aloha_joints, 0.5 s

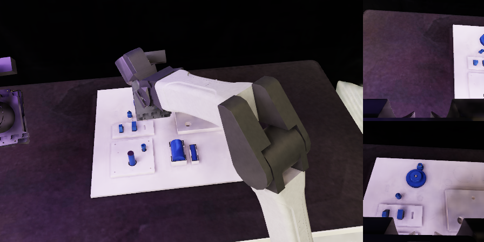R joints 27 117 92 -25 23 22, 476 -61 102, 70 -7 -71, -7 -100 3, 30. L joints -4 87 78 -41 -3 -3, 378 227 192, 64 0 -77, 0 -100 0, 25. Camera -128 -10 731, 67 -14 -73, -21 -98 -1
[-0.073, 1.514, 1.360, -0.724, -0.049, -0.054, 0.34, 0.474, 2.042, 1.613, -0.444, 0.398, 0.390, 0.40]

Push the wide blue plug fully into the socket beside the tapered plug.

[-0.073, 1.514, 1.360, -0.724, -0.049, -0.054, 0.34, 0.329, 1.755, 1.462, -0.547, 0.253, 0.257, 0.40]
